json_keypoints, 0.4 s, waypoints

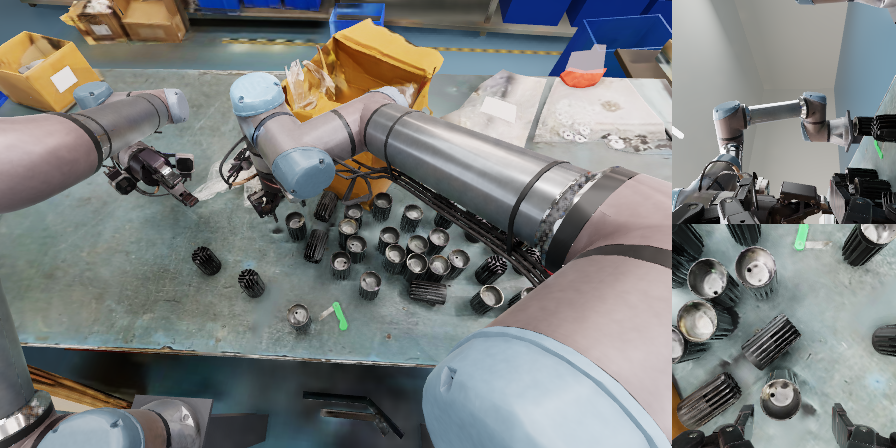R 459 140 136, 0 1 -100, -60 80 1, 66. L 457 347 199, -57 -81 16, -9 -13 -99, 66. Camera 72 -1 750, 50 4 -87, 5 -100 -2
{"right": {"points": [459.2, 138.9, 256.2, 485.0, 105.4, 136.0, 433.1, 173.8, 136.4]}, "left": {"points": [526.0, 443.8, 180.4, 453.4, 341.8, 156.8, 461.3, 352.7, 241.6]}}

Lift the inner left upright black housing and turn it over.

{"right": {"points": [467.7, 133.3, 256.4, 493.0, 99.4, 136.2, 441.3, 168.4, 136.7]}, "left": {"points": [525.9, 443.9, 180.3, 453.3, 341.9, 156.9, 461.1, 352.7, 241.3]}}
